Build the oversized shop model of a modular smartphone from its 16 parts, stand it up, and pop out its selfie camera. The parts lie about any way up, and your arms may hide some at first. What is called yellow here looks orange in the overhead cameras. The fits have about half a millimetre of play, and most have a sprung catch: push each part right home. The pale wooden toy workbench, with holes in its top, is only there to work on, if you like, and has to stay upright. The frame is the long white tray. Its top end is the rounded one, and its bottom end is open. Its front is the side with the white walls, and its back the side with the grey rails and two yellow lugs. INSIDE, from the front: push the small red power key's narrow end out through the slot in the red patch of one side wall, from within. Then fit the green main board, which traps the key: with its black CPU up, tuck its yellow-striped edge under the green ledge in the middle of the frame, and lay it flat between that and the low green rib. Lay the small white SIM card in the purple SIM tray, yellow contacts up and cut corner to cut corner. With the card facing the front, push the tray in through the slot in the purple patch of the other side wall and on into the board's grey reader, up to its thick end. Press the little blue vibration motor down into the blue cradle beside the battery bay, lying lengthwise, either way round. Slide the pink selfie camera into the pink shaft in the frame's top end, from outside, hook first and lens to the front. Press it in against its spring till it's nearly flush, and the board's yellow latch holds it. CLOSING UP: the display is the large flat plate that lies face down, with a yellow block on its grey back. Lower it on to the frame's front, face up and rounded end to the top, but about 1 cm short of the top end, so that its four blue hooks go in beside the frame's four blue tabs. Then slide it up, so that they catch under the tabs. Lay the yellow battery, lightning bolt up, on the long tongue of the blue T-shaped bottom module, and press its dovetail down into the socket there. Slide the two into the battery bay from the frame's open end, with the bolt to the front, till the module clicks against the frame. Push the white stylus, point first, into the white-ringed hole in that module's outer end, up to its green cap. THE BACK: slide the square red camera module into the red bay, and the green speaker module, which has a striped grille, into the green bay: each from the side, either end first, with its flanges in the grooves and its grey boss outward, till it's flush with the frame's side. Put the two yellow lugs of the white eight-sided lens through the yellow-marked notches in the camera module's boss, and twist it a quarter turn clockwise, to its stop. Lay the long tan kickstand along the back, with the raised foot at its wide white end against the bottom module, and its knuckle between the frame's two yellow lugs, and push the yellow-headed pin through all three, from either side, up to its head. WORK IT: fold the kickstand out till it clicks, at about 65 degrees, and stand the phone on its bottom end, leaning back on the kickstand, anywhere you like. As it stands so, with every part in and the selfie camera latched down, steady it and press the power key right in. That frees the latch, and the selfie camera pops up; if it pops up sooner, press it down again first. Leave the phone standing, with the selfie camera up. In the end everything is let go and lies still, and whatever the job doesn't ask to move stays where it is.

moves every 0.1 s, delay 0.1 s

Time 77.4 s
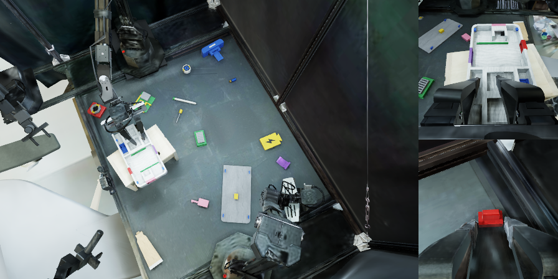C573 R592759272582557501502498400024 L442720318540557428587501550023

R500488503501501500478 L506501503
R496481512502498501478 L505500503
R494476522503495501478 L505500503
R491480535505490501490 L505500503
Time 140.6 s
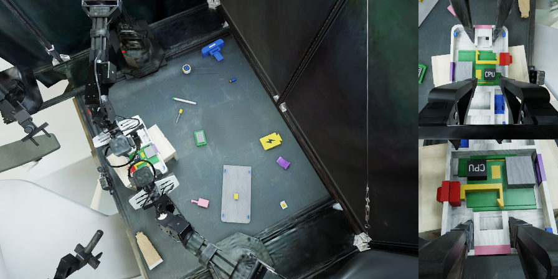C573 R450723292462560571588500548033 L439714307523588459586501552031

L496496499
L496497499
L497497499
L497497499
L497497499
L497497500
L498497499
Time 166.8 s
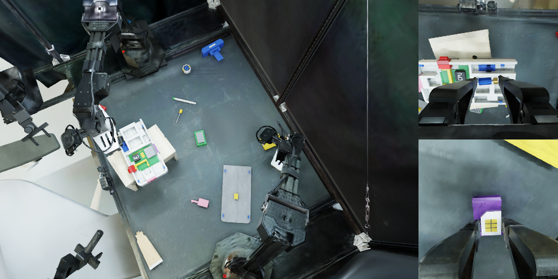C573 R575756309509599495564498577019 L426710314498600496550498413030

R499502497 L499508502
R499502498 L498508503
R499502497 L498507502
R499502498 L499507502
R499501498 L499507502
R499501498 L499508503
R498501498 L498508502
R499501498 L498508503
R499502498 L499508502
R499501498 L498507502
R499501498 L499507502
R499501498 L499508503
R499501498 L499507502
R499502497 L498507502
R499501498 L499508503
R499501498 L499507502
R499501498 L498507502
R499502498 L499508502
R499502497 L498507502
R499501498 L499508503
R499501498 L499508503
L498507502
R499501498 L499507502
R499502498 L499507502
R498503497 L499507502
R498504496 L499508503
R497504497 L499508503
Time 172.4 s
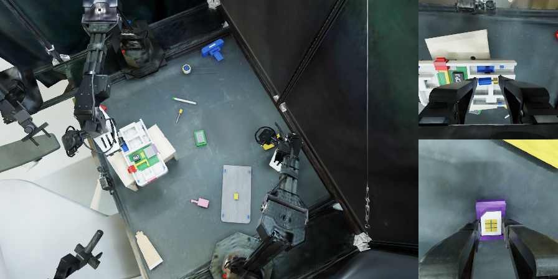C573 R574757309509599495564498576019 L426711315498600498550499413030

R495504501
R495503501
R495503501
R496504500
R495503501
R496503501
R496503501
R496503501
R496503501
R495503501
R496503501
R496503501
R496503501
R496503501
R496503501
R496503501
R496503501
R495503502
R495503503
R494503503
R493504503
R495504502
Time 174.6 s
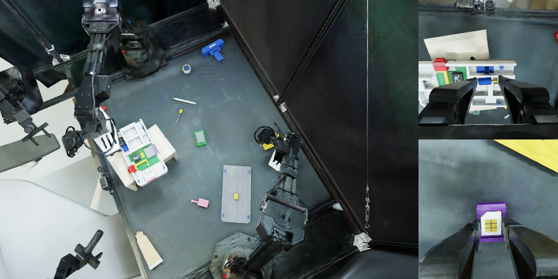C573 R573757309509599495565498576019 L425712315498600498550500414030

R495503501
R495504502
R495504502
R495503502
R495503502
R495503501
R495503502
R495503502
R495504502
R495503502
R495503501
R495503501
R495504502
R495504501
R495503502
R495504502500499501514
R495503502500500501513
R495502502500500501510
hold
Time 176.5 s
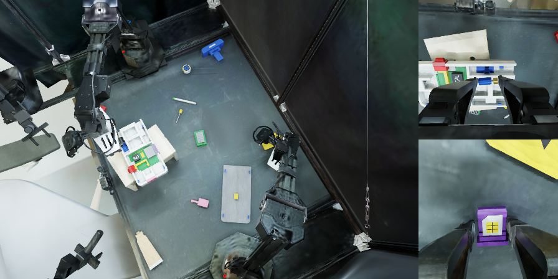C573 R572758310509599495564498577030 L425712315498600498550500414030

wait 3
R499497500
R500495500
R500490500501500501518
R502487499502499502518
R507486498507499507510
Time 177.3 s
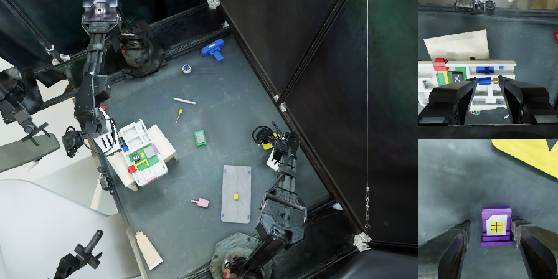C573 R571757309507600494565500576042 L425712315498600498550500414030

R512486497512500511500
R517488493514503514500
R517490492514504513500
R513492493511503510500
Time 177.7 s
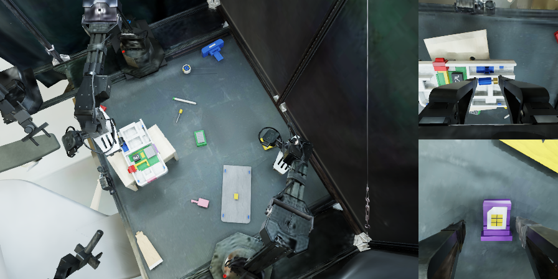C573 R572756308492600505563501578048 L425712315498600498550500414030

R511492495510502509500
R509493495510501509500
R510492494510502510500
R510493494508503509500
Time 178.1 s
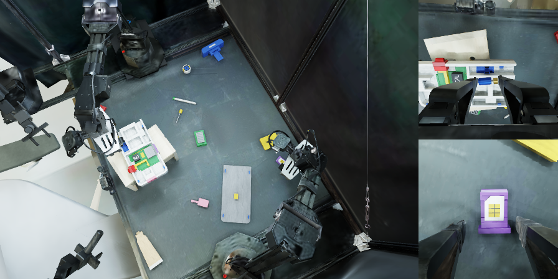C573 R575755307479596516563501577048 L425712315498600498550500414030

R509493495507502507500
R507495496505501504500
R504497496502501502500
R503498496
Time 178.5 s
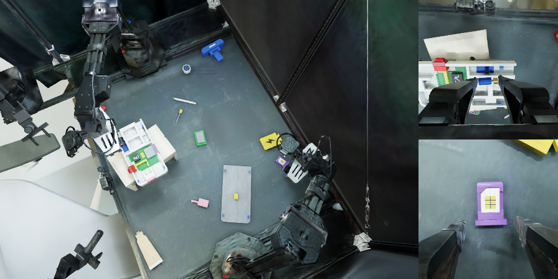C573 R576754307472593524564500577048 L425712315498600498550500414030

R504498496
R503498496
R503498496
R504498497
R504498497
R504498496
R504498497
R504498497
R504498496
R504498497
R505498497
R504498497
R505502497
R506506497
R505505496
R505506496
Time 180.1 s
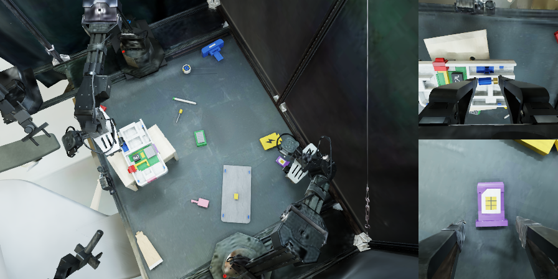C573 R576755307472593524564500577048 L425712315498600499550500414030

R505506496
R505508496
R506508495
R506507495
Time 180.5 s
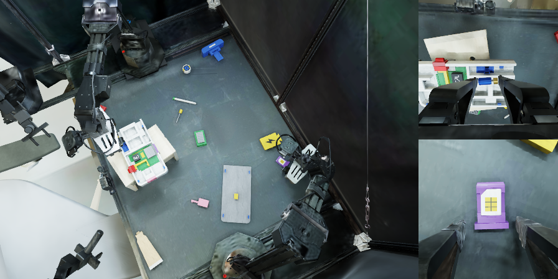C573 R576758307471593523564500577048 L425712315498600499550500414030

R505504495
R506502495
R505501496
R505500496
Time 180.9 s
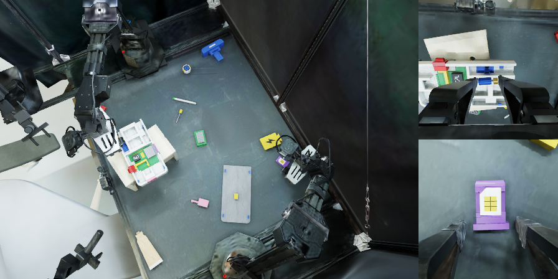C573 R577759307472593524564500577048 L425712315498600499550500414030

R504500496
R505500496
R504500496
R505500495
R504500496
R505500496
R504500495
R505500496
R505500496
R505500495
R505500495
R505500496
R504500495
R505500495
R505500496
R504500496
R504500496
R505500496
R504500496
R505499496
R504500496
R503499497
R502500498
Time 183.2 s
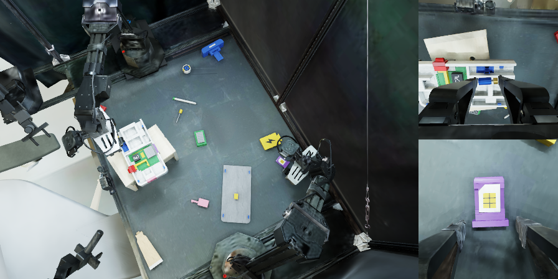C573 R578759306472593524565500576048 L425712315498600499550500414030

R502500498
R502500497
R502500497
R502500497
R502499497
R502499497
R502500497
R502500497
R503500496
R503500496
R503500496
R503500495
R504500495
R504500495
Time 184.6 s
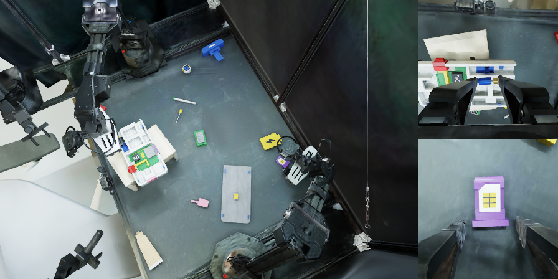C573 R578759306472593524564500577048 L425712315498600499550500414030

R503500495
R503500496
R504500496
R504500496
R503500495
R504500495
R503500496
R504500496
R504500495
R503500495
R503500495
R503500495
R504500495
R503500496
R503500495
R504500495
R503500495
R504500496
R503500496
R504500495
R503500495
R504500495
R504500494
R504500494
R505500495
R505500495
R505500494
R504501494
R504500495
R504500495
R504500495
R504500494
R504500495
R504500495
R504500495
R503500495
R504500494
R504500495
R503500495
R504500495
R504500494
R504500494
R504500495
R504500495
R504500496
R504500495499501499460
R504500495499500499460
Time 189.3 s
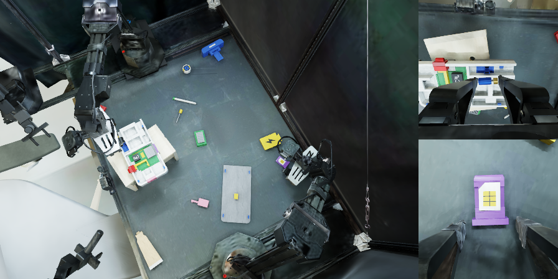C573 R578759306472593524564500577041 L425712315498600499550500414030

R503501495499500499466
R502500496499500500469
R503500497500500499469
R502500496499500499469
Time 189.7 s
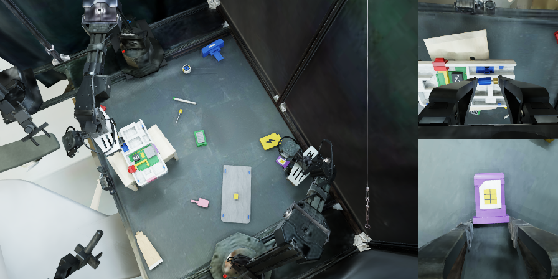C573 R578759306472593524564500577033 L425712315498600499550500414030

R501496495
R499490496
R492480496500500500490
R485472498
R474471502503498500490
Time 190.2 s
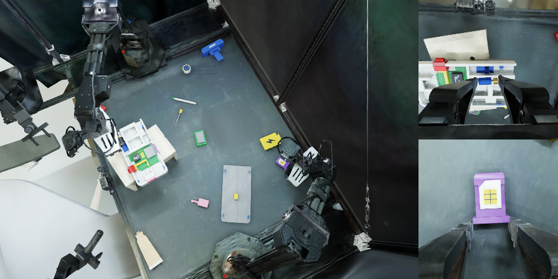C573 R577757304472593523565501576033 L425712315498600499550500414030

R464475506503496500490
R462479507503496501490
R461480507503496502490
R460481506503496502490
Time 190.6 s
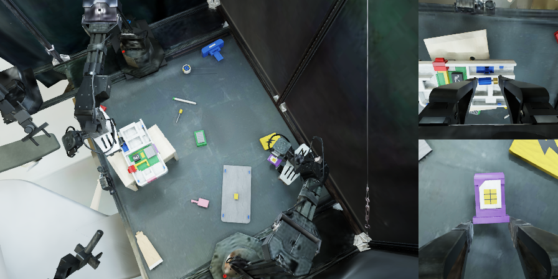C573 R566749305470592525562499578033 L425712315498600499550500414030

R464483506503496502490
R463484506503496502490
R462484506503496503490
R459483506503495503490
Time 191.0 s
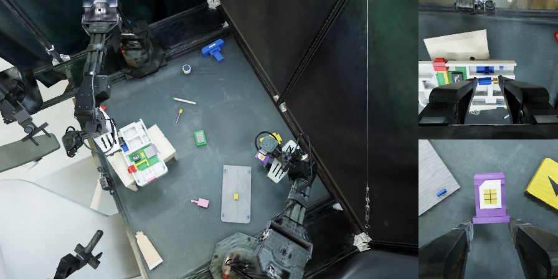C573 R554744307466591526558498581033 L425712315498600499550500414030

R458483506503494503490
R458483506504494503490
R458483506503494503490
R471488504502496502490
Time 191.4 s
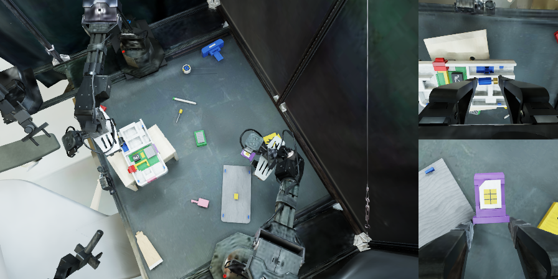C573 R540740310462588527553497585033 L425712315498600499550500414030

R470488504502495502490
R466487504503495503490
R459484506503494504490
R468488504502495503490
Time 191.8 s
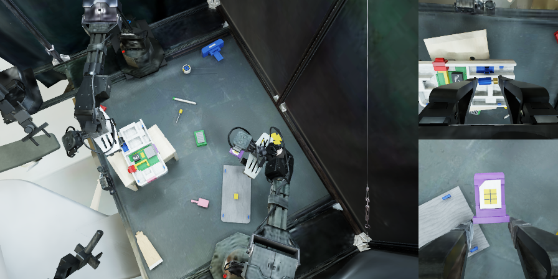C573 R530736311458587526548497588033 L425712315498600499550500414030

R469487505502495503490
R466484507503495504490
R459481509504494504490
R468483508503495503490
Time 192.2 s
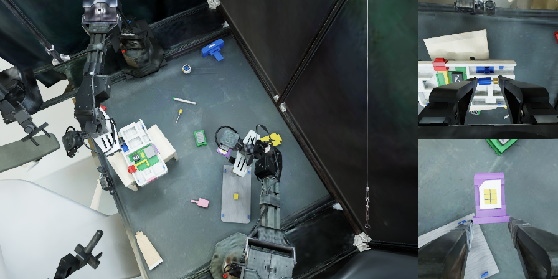C573 R518734312452585524542498591033 L425712315498600499550500414030

R469483508503495503490
R465483508503494504490
R458482509503493505490
R468486507502495504490
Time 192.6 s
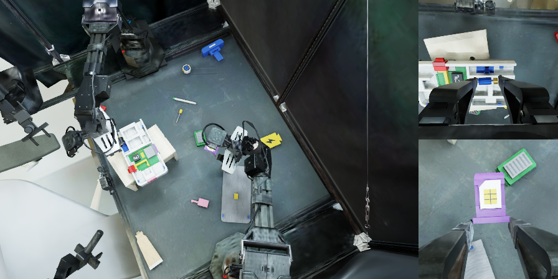C573 R507730314448582523536497593033 L425712315498600499550500414030

R469487508502496504490
R465486508502495504490
R459484509502494505490
R467487507502495504490
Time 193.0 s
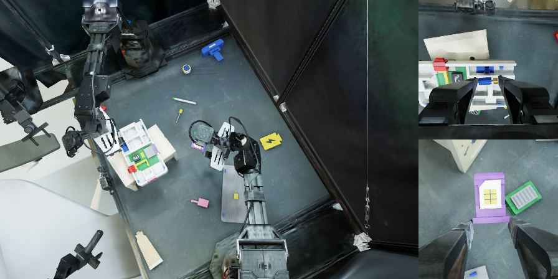C573 R496726316443580520531498595033 L425712315498600499550500414030

R468488507501495504490
R465486509501495504490
R461485508501495505490
R457484507502494506490
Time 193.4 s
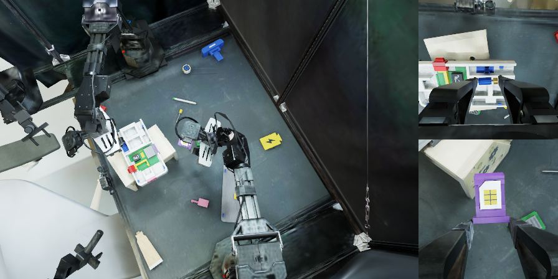C573 R485723317438577517525499597033 L425712315498600499550500414030

R457484508501494506490
R456484508501494506490
R468487506501496504490
R470487505501496504490
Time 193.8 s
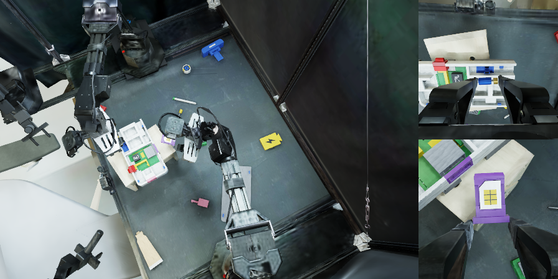C573 R471720319433573513518500598033 L425712315498600499550500414030

R472487506501497504490
R471487505501497504490
R473488504501497504490
R477488504501497504490
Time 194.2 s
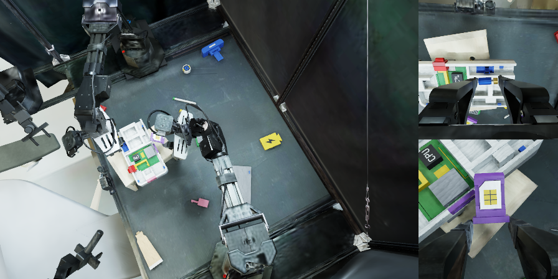C573 R463718321430571510515500599033 L425712315498600499550500414030

R482489504501498503490
R485490503501498503490
R487490502502499502490
R487490503502499502490
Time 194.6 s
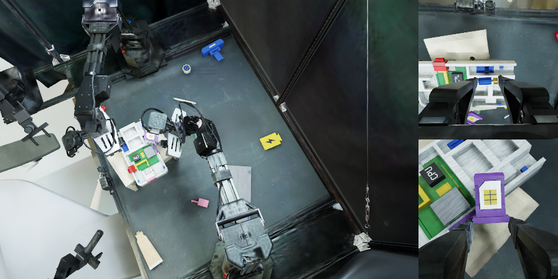C573 R458717321428569508512501599033 L425712315498600499550500414030

R486491502
R487491503501499502490
R488490502501499503490
R491491502
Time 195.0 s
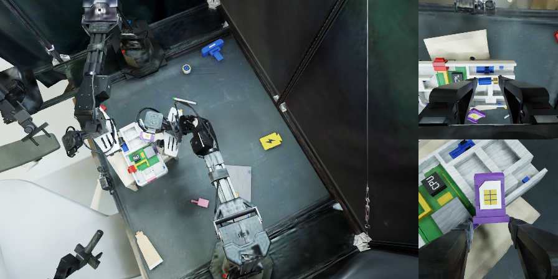C573 R455717322428569507511501599033 L425712315498600499550500414030

R494491501
R496492501
R495492501
R495492501
R495492501
R495492501
R496492501
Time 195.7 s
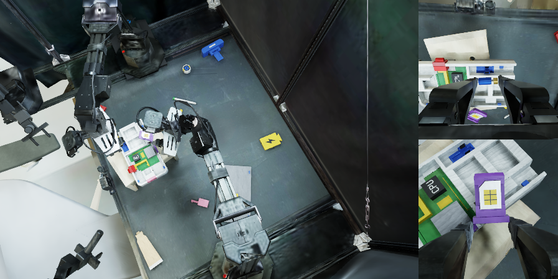C573 R454716322427568507511501599033 L425712315498600499550500414030

R496494500
R497495500
R498495501
R498496500
R499496500
R498497500
R498497500
R498496500
R499496501
R498496500
R499496500
R499497501
R498496500
R498496500 L501501500
R499497500 L500504500
R499496501 L499508499
R499496501 L499511499501500500490
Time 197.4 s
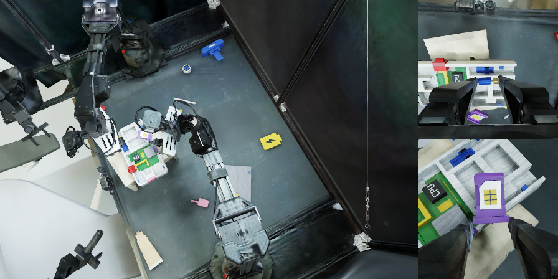C573 R453716322427567508511501599033 L425712315498600498550500414030

R499497500 L499511498
R499496500 L499510499
R499496500 L499510500
R499496501 L498511499502501500490
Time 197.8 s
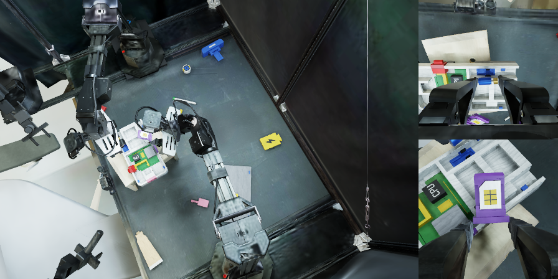C573 R453716322427567508511501599033 L425714314498600499550500414030

R499497500 L498511499
R499497500 L498509499
R499496500 L498507499
R499497500 L498506500
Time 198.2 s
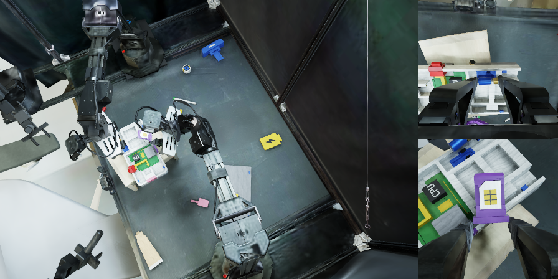C573 R453716322427567508511501599033 L425716314498600500550501414030

R498496500 L498505500
R499497500 L498504500
R498496500 L498505501
R499496500 L498504501
R498496500 L498502500
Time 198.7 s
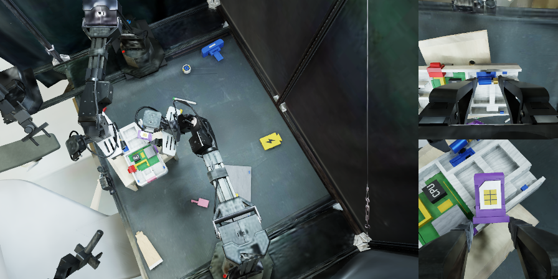C573 R453716322427567508511501599033 L425717314498600500550501414030

R498497500 L498502500
R498496500 L499502500
R499497500 L499502500
R498497500 L499502500
R499496500 L498502500
R498497500 L499502500
R499497500
R499497500
R499496500
R499497500
R498497500
R499497500
R499496500
R499497500
R498496500
R499496500 L500501499499500502490
R499496501 L501502499498500505490
R499497500 L503504499495501509490
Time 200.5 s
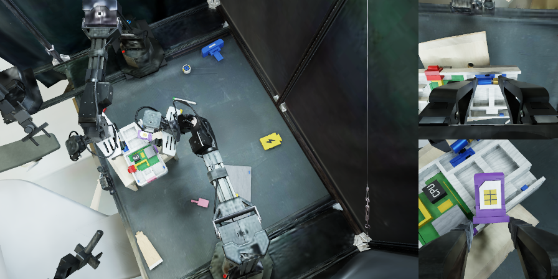C573 R453716322426567508511501599033 L424719314496600500549502413030

R499496500 L507503498493500512490
R499497500 L509501499494498510490
R499497500 L509502499495498507490
R499497500 L508502499496499506490
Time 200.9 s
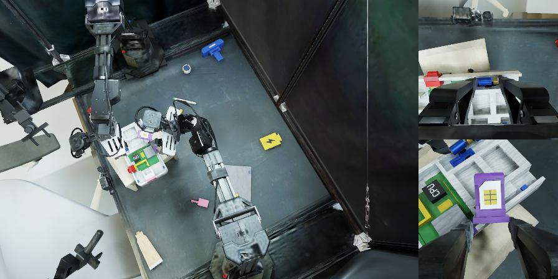C573 R453716322426567508511501599033 L424720313484598494547502412030

R500498500 L508502500498498504490
R499497500 L507502500499498502490
R499497500 L506501500
R499497500 L505501500
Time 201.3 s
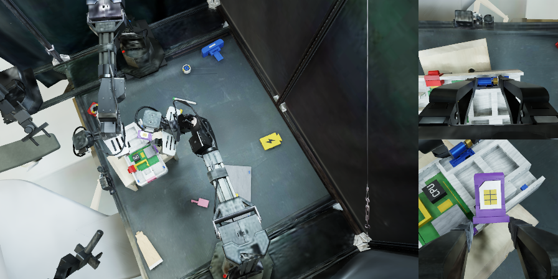C573 R453716322426567508511501599033 L424720313479597491547502412030

R499497501 L505501500
R499497500 L506500500
R499497500 L505500500
R499497500 L505500500
R499497500 L505500500
R499497500 L506500500
R499497501 L506500500
R499497500 L506500500
R499497500 L505501500
R499497500 L505500500
R499497500 L505500500
R499497500 L506500500
R499497500 L505500500
R499497499 L505500500
R499497500 L506501500
R499497501 L505500500
R499497500 L505500500
R499496500 L504501500
R499497500 L502500500
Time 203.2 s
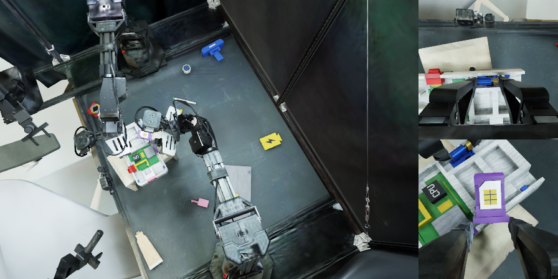C573 R453715322426567508511501599033 L425720313479597491547502412030

R499497500
R499497500
R500498500
R500497500
R500497500
R500498500
R500497500
R500497500
R499497500
R499497501
R500498500
R499497500
R499498500
R499498500
R500498500 L499501500
R499497499 L500502500
R499497499 L500504500
R500498500 L500506501
R499498500 L499509502
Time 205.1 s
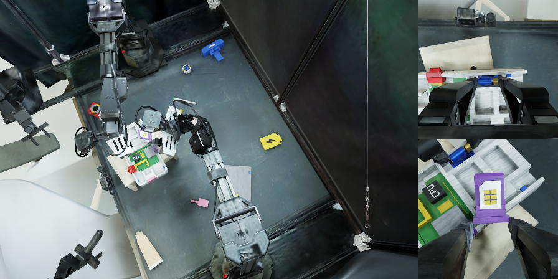C573 R453715322426567508511501599033 L426720313480597490548501412030

R499498500 L499511503
R499497499 L499510503
R499498500 L499510503
R499497499 L499508503
